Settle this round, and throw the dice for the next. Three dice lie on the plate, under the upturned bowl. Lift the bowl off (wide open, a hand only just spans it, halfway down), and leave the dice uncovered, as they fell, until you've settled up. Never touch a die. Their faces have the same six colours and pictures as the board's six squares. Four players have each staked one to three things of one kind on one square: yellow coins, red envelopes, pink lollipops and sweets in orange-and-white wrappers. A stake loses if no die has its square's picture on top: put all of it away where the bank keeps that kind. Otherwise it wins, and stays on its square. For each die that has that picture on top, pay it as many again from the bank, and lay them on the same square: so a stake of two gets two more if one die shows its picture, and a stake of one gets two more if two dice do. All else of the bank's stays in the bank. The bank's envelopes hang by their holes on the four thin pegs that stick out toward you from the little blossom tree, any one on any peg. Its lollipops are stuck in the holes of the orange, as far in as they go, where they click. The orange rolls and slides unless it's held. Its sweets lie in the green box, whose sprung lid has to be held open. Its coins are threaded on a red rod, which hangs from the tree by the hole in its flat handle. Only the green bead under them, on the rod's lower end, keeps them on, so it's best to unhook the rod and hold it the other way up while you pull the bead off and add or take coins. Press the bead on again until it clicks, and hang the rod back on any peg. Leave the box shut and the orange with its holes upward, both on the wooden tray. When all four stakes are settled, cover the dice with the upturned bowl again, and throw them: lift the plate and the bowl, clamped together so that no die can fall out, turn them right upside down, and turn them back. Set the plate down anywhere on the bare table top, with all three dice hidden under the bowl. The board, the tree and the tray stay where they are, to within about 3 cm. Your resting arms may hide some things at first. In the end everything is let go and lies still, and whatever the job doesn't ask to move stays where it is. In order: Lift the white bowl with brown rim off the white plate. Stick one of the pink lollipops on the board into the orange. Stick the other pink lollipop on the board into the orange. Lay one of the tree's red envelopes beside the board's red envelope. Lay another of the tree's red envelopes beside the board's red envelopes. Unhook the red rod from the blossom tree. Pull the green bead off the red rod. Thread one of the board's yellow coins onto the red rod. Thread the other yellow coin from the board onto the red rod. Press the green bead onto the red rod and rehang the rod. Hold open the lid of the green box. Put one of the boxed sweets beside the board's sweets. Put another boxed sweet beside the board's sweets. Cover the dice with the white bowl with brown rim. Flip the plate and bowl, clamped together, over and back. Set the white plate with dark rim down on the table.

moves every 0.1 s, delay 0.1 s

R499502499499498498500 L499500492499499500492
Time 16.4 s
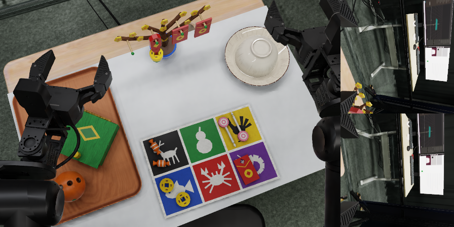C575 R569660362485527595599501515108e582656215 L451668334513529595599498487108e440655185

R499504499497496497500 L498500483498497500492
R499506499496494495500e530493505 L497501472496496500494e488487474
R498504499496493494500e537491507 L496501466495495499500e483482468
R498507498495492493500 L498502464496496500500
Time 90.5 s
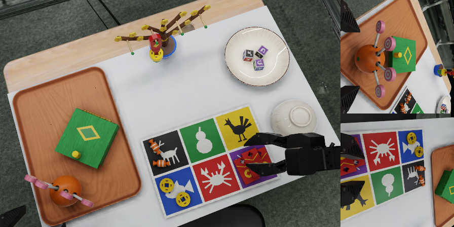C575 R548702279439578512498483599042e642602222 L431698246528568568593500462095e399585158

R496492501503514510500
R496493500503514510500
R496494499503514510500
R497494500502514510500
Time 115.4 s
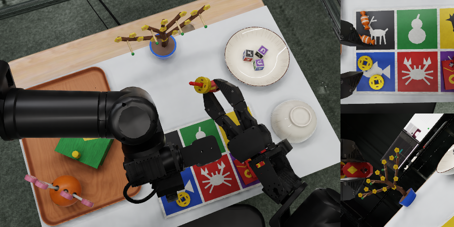C575 R525677315450500586434564461028e612643199 L498704264500600500530500405048e424617274

L501505494500502500500
L501505493500503500500
L501504494
L501502497e501495503
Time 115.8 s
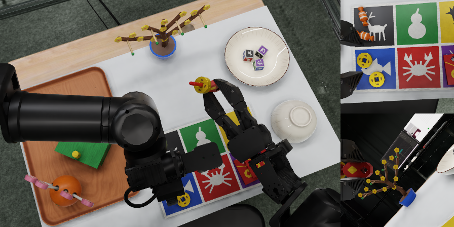C575 R525677315450500586434564461028e612643199 L499706262500600501527501404048e425617274

Le500494503
hold
hold
hold
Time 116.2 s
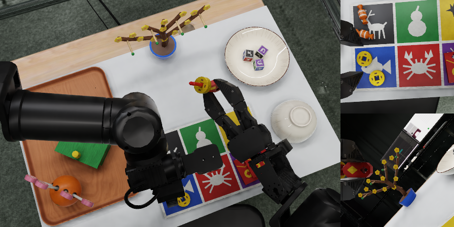C575 R525677315450500586434564461028e612643199 L499706262500600500527500404048e425617275

L500503500
L500508501
L499513500
L499515500
L499514499
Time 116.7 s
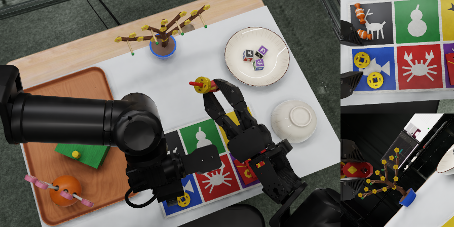C575 R525677315450500586434564461028e612643199 L499710262500600501527501404048e426618274

L499508499
L499507499e501497502
L500508500e501496503
L499507501
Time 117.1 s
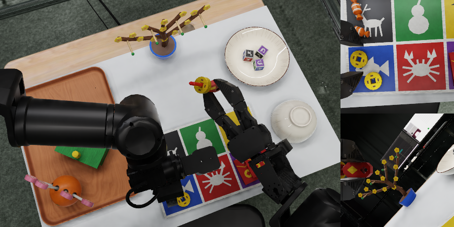C575 R525677315450500586434564461028e612643199 L499714262500600500526500404048e426619274

L499507501
L499505500
L499505499
L500506499
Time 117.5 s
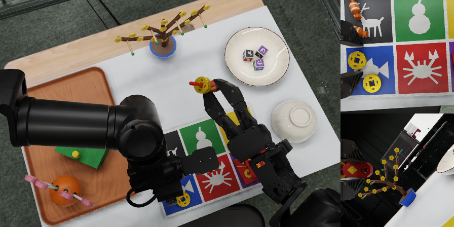C575 R525677315450500586434564461028e612643199 L498716263500600501526501404048e427620274

L500504499
L500502499
L499501500499500500460
L499501499499500500460
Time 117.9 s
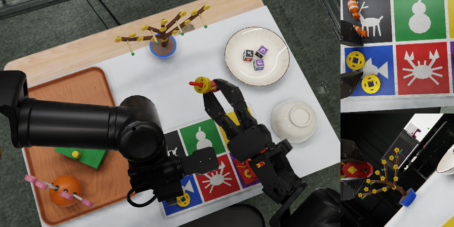C575 R525677315450500586434564461028e612643199 L499717262500600500526500404038e427620273

L499500500500500500462
L499500501500500500466
L499500500500500500466
L500500500500500500466
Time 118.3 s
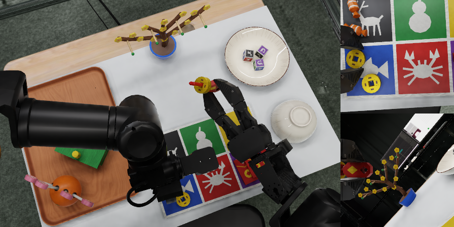C575 R525677315450500586434564461028e612643199 L498717262500600500526500404035e426619273

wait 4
L500493500
L500486501
L502473510501498496490
L504462517501497492490
L507457527502495488490
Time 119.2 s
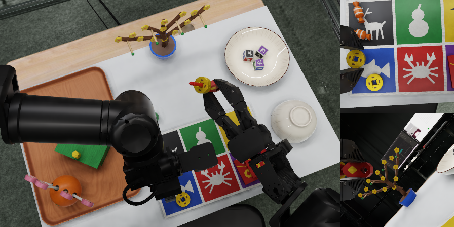C575 R525677315450500586434564461028e612643199 L498707265505600500529499404035e421615273

L509456533503494486490
L508456537503493485490
L508456536503493484490
L508456537503493484490
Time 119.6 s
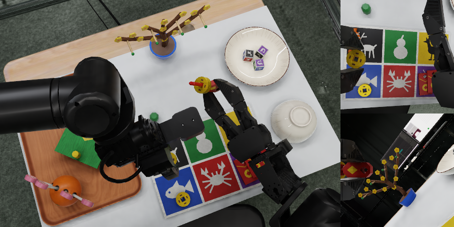C575 R525677315450500586434564461028e612643199 L501690279526596505537494407035e409607268

L508456536502493485490
L508456537503493485490
L507456537503493485490
L507456535503493485490
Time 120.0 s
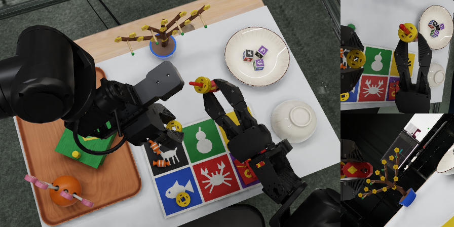C575 R525677315450500586434564461028e612643199 L504672293546588511544488411035e399602262

L507457537503493485490
L507465533502494487490
L507473530502495489490e496505494
L507487517501497493490e500508498
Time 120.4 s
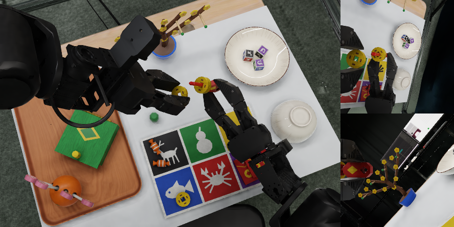C575 R525677315450500586434564461028e612643199 L507657307560578518549482414035e395600258

L506499507500498497490
L506503503
L504502503
L502501501
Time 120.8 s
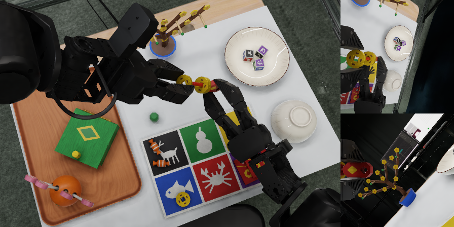C575 R525677315450500586434564461028e612643199 L509657309562576520550481415035e396602258

L502501500
L502501500
hold
hold
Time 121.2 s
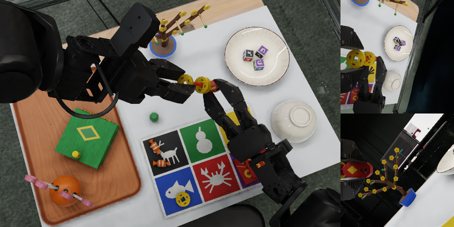C575 R525677315450500586434564461028e612643199 L509658309562576520550481415035e397603259

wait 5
L501501500
L503502501
L505505501
L506507502
L507509501
L508510502
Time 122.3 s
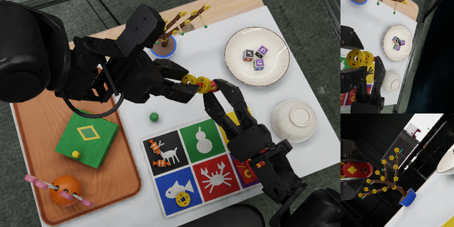C575 R525677315450500586434564461028e612643199 L512660310562576520550481415035e398604260

L508511502
L507510502
L506508501
L505506500
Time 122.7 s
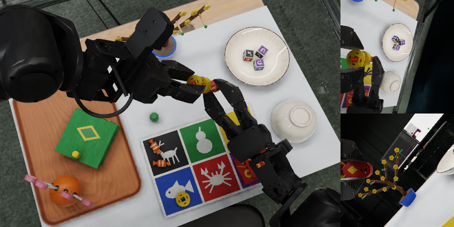C575 R525677315450500586434564461028e612643199 L515664311562576520550481415035e401606262

L504505500
L504505501
L504505501
L504506501
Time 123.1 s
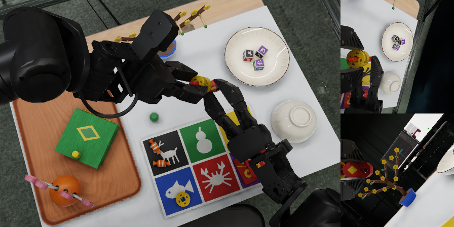C575 R525677315450500586434564461028e612643199 L516666311562576520550481415035e402607263

L503505501
L501502500
hold
hold
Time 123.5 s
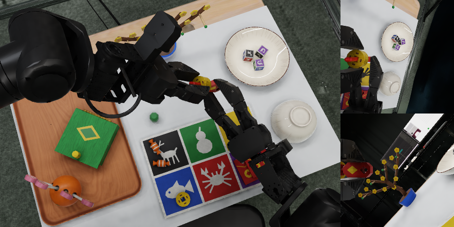C575 R525677315450500586434564461028e612643199 L517667312562576520550481415035e403608263

hold
L500500499500500499514
L500500499500500499514
L500500499500500500512
L500500500500500500505
hold
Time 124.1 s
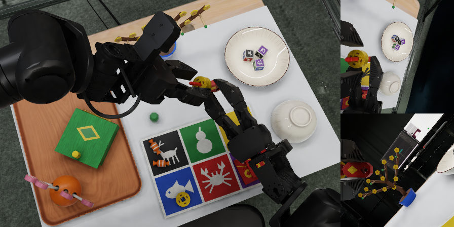C575 R525677315450500586434564461028e612643199 L517667312562576520550481415048e402608263

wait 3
L495493499
L490487497
L483481492500500502500
L478479486500501503500
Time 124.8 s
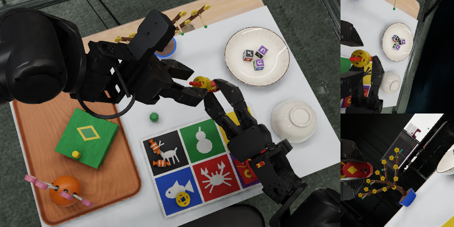C575 R525677315450500586434564461028e612643199 L513663309562577519550480416048e400606261

L484494481500501506500
L492512474499501509500
L498516474498502507500
L499517476498501507500
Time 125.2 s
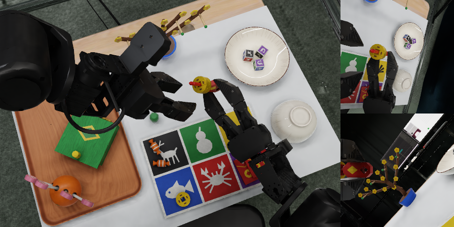C575 R525677315450500586434564461028e612643199 L509663301555582518551484415048e398603260

L499522474497501509500
L501525469497502509500
L500516481498501506500e509511504
L500517480497501506500e510511505
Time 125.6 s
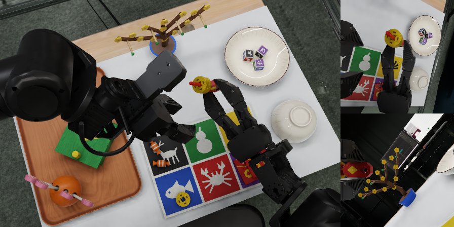C575 R525677315450500586434564461028e612643199 L508672290544589514551487415048e402606263

L500521478498500508500
L500525470497502509500
L501516480498502506500
L501516481498501506500
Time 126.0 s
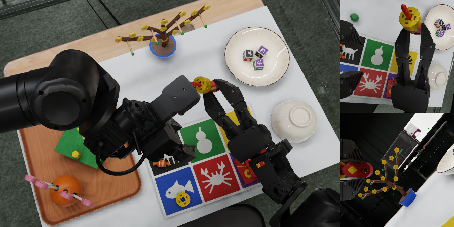C575 R525677315450500586434564461028e612643199 L509680282535593511551490415048e407610266

L499521477498500508500
L500525470496501509500
L500517480497501506500
L500517481498501506500
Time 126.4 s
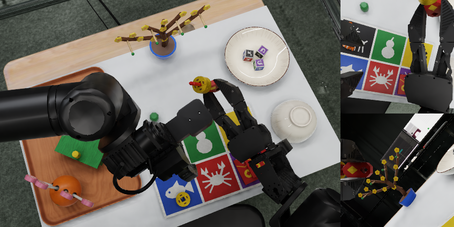C575 R525677315450500586434564461028e612643199 L509688273525597507552493415048e412614269

L499521477498501508500
L499525469496502510500
L499517481498500506500
L500515484498500505500e512512500
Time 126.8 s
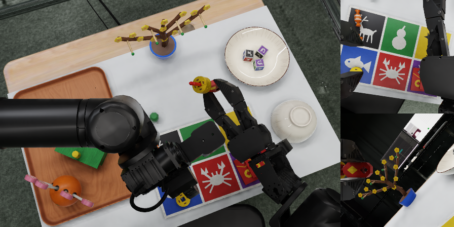C575 R525677315450500586434564461028e612643199 L509696264515599504552496414048e419618271

L499516483498501506500
L500516480498501506500
L499513485499500505500
L499510487498500504500
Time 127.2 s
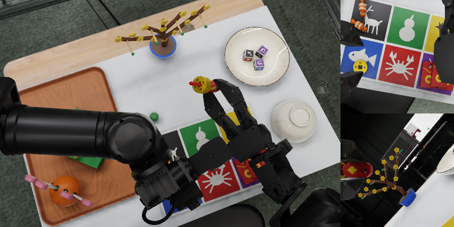C575 R525677315450500586434564461028e612643199 L509701258507600503551499414048e424621271

L499507491499500503500e508495506
L500506494499500502500e508493508
L499505495500501502500
L499506495500501503500
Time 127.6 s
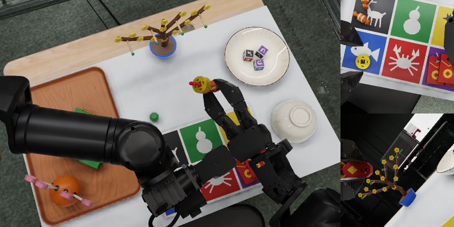C575 R525677315450500586434564461028e612643199 L509704255504600501551499414048e427621273

L499505494
L499505494499500502500
L499505495e507492507
L500503497e505491507
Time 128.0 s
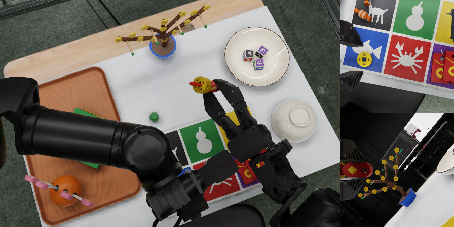C575 R525677315450500586434564461028e612643199 L509706252501600499551499414048e429621273

L499500502
hold
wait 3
L499505500
L499509500
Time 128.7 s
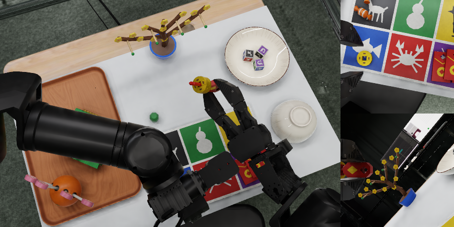C575 R525677315450500586434564461028e612643199 L509706253501600500551500414048e430620275

L499514499
L499516499
L499514499e504502500
L499509498e504499502
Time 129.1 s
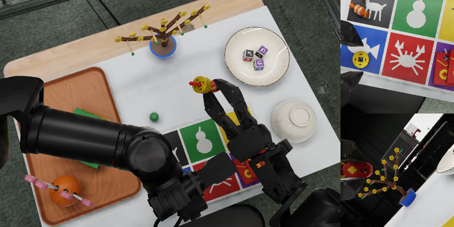C575 R525677315450500586434564461028e612643199 L509712253501600500551499414048e430621274

L499507500
L500507501
L500508500
L500508499
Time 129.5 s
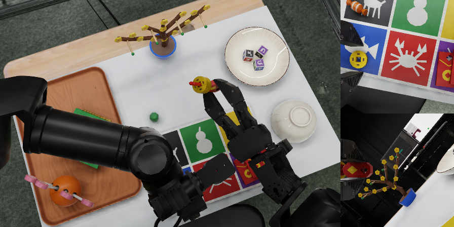C575 R525677315450500586434564461028e612643199 L509715253501600500551500414048e431622274

L499506499
L500505499
L500505499
L500504498
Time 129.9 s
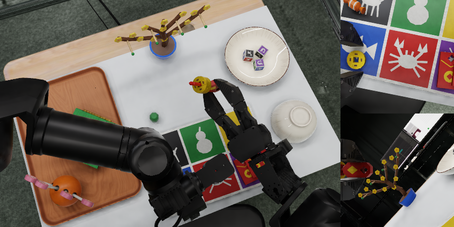C575 R525677315450500586434564461028e612643199 L509716253501600500551500414048e431622274

L499502499
L499501499500500501460
L500500499500500501460
L500500499500500500463
